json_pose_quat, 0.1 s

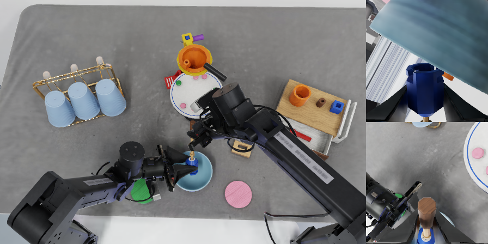R 282 3 191, 15 64 -76, 67 -63 -40, 13. L 223 5 91, 16 -95 -28, 82 28 -49, 34. Camera -2 2 976, 37 3 -93, 2 -100 -2
{"right": {"position": [0.282, 0.003, 0.191], "rotation": [0.293, -0.882, -0.317, -0.189], "gripper": 0.013}, "left": {"position": [0.223, 0.005, 0.091], "rotation": [0.339, 0.336, 0.725, -0.497], "gripper": 0.034}}

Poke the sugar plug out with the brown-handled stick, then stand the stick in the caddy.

{"right": {"position": [0.277, 0.002, 0.181], "rotation": [0.287, -0.883, -0.322, -0.184], "gripper": 0.000}, "left": {"position": [0.225, 0.005, 0.095], "rotation": [0.347, 0.337, 0.719, -0.498], "gripper": 0.000}}
